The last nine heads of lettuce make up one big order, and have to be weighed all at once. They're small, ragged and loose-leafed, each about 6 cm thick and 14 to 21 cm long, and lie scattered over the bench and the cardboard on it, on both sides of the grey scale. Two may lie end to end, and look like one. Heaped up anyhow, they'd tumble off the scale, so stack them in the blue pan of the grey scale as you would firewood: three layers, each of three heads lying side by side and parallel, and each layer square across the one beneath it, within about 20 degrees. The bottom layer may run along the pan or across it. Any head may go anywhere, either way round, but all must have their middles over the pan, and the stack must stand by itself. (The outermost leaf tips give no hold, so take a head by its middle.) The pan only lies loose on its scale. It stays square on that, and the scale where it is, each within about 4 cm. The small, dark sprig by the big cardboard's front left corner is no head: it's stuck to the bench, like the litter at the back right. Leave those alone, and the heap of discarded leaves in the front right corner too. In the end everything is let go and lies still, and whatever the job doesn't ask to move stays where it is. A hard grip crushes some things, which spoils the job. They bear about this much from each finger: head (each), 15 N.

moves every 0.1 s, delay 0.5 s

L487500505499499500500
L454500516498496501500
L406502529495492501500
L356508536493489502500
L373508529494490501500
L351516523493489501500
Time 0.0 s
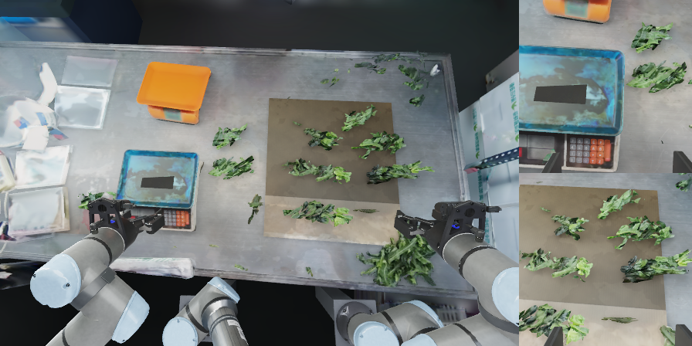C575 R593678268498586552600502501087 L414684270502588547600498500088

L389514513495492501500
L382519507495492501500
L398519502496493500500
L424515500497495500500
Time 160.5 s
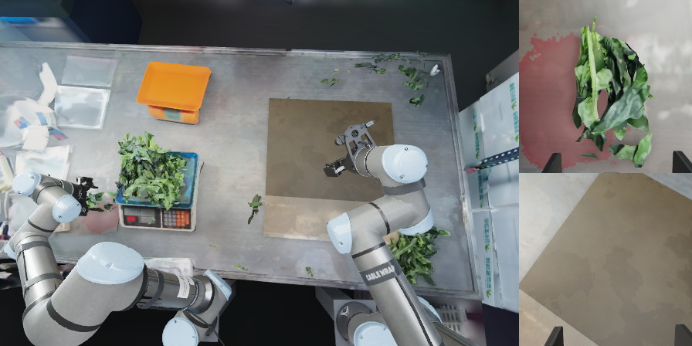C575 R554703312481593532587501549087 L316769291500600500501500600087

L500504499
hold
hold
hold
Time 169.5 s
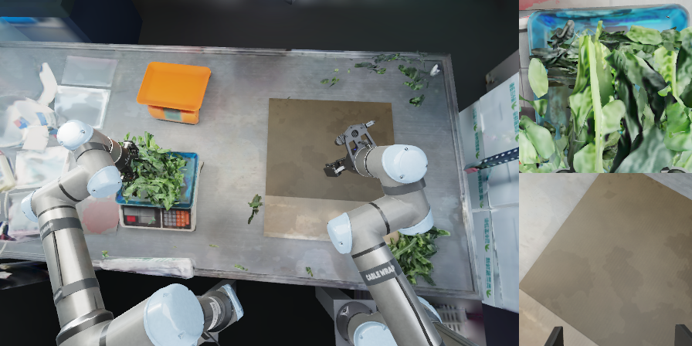C575 R554703312481593532587501549087 L382724312500600500510500599053

L500505500500500500507
L500503500500500500507
L500501500500500500507
L500494500
L501488500
L501482500
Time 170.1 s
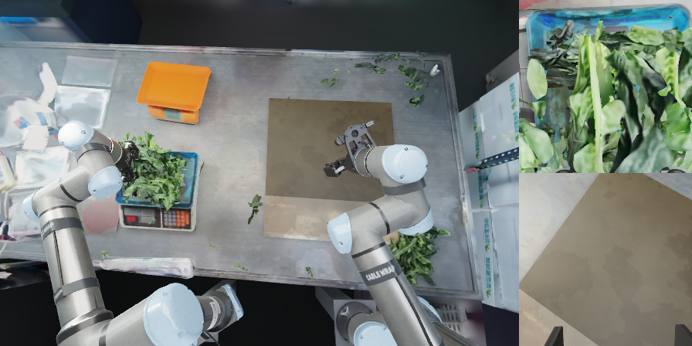C575 R554703312481593532587501549087 L382725312500600500510500600053

L501477500
L501474500
L501473500
L501472500
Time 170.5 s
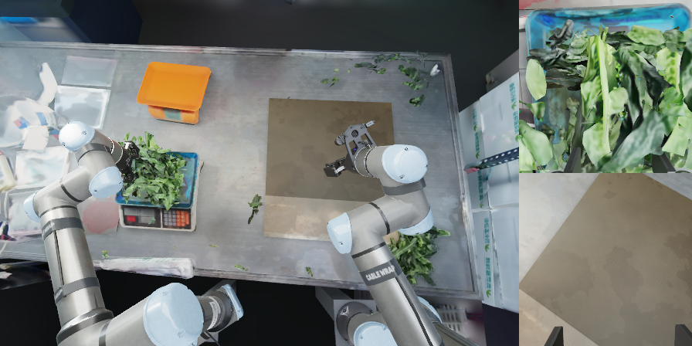C575 R554703312481593532587501549087 L382725312500600500510500600060

L501476500
L501476500500500500527
L501475500500500500527
L501477500500500500527
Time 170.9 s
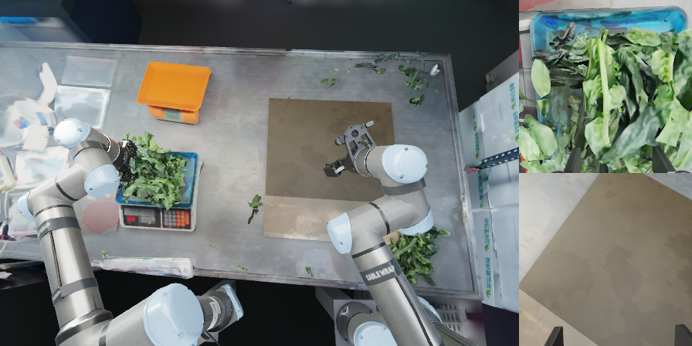C575 R554703312481593532587501549087 L382721312500600500510500600060

L501482500500500500527
L501488500500500500511
L501492500
L501495500
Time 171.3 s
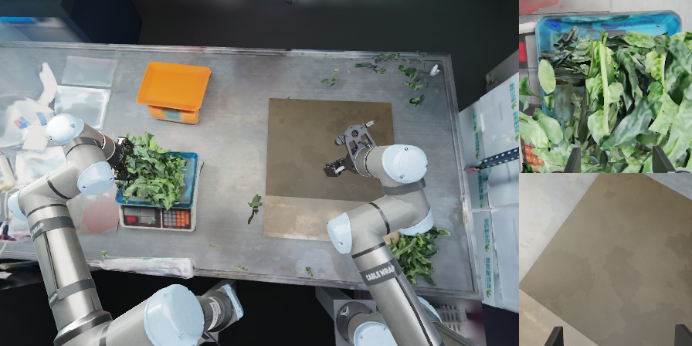C575 R554703312481593532587501549087 L382715312500600500510500600060

L501497500
hold
hold
hold
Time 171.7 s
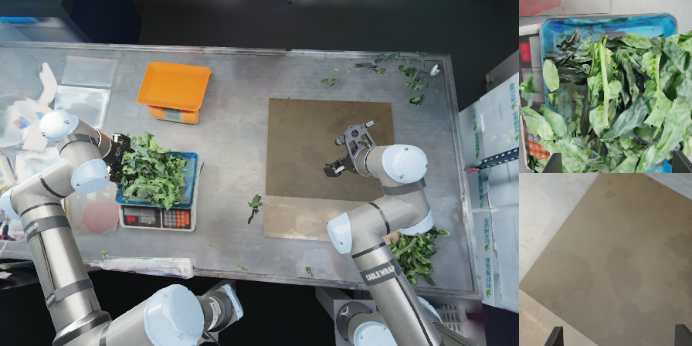C575 R554703312481593532587501549087 L382711312500600500510500600087

hold
L508496499500500503500
L530481498498500510500
L558460496497500521500
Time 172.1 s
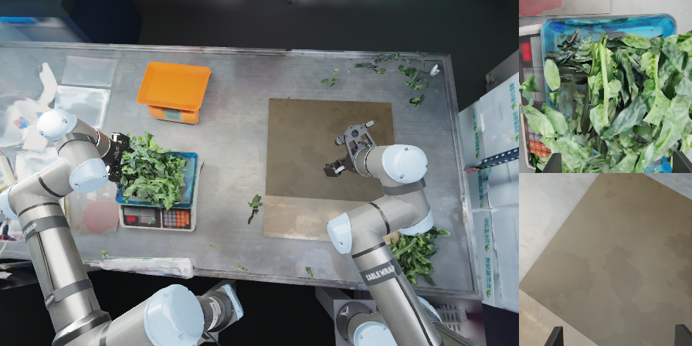C575 R554703312481593532587501549087 L382710312500600500510500600087

L584437492499500531500
L600417487504501538500
L581430489505501531500
L576429486509501529500
L559441487509501523500
L541458490507501516500
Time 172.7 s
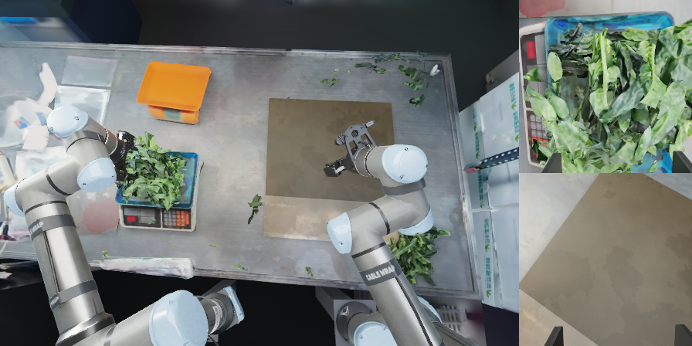C575 R554703312481593532587501549087 L391705312490599497510504599087

L526472494505500510500
L514485497503500505500
L506493498
L503497499
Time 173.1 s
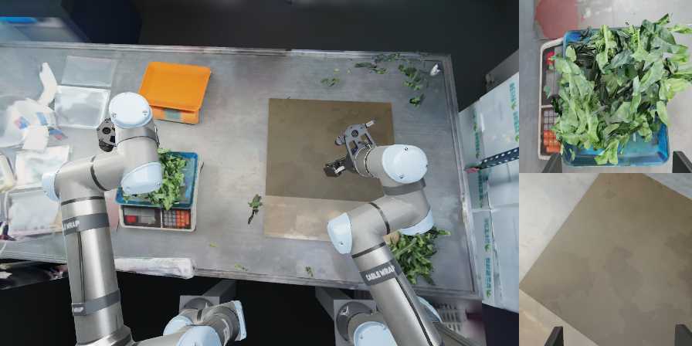C575 R554703312481593532587501549087 L411687310463593501510503599087

hold
hold
hold
hold
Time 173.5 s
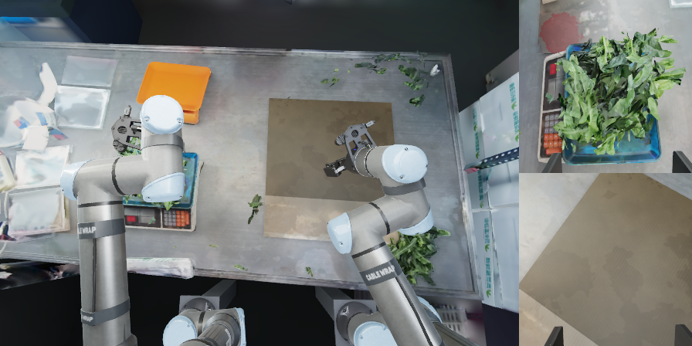C575 R554703312481593532587501549087 L418680309455589504510500600087

hold
hold
hold
hold
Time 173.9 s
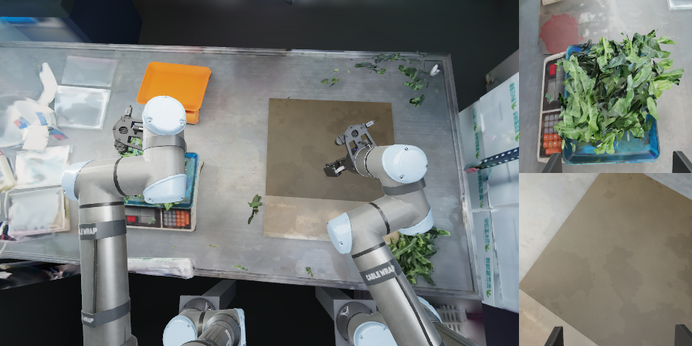C575 R554703312481593532587501549087 L418680309455589505510500600087

hold
hold
hold
hold
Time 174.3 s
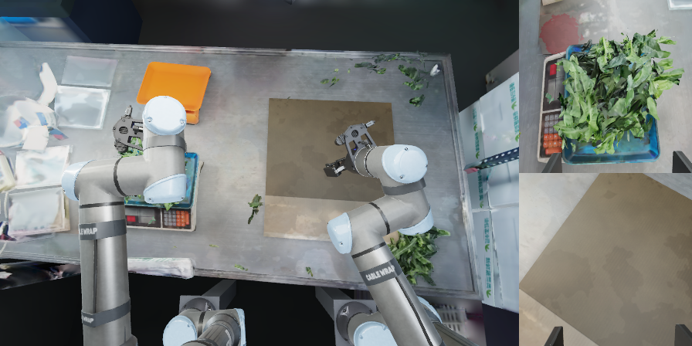C575 R554703312481593532587501549087 L418680309455589505510500600087

hold
hold
hold
hold
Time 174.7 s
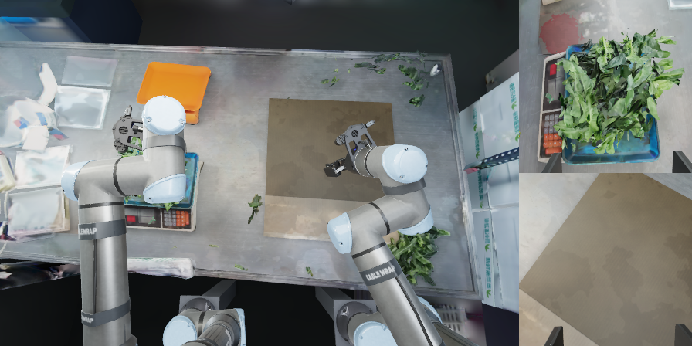C575 R554703312481593532587501549087 L418680309455589505510500600087

done
